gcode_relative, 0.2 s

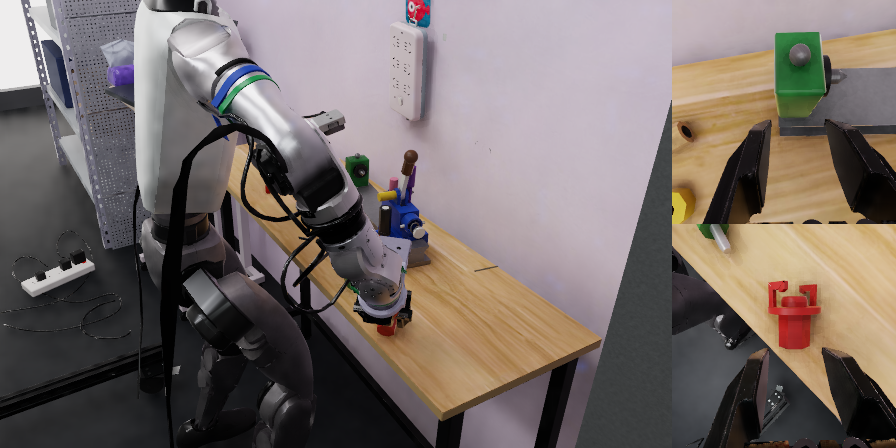R 205 -237 43, 29 47 -84, 84 -54 -1, 39. L 286 208 82, 71 0 -70, 1 -100 0, 38. Camera -87 -875 585, 28 83 -48, 95 -32 0

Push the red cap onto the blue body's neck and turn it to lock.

T1 G91 G1 X0.0 Y0.0 Z0.0 A0.0 B0.0 C0.0 S38.7
T2 G91 G1 X0.0 Y0.0 Z0.0 A0.1 B0.0 C0.1 S38.6
